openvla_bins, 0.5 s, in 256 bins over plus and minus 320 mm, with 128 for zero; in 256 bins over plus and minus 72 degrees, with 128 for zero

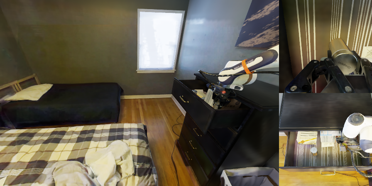R 603 103 812, -2 89 46, -10 -46 88, 45. Camera 325, 2 -89 -46

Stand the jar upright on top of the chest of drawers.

128 98 113 128 128 128 15
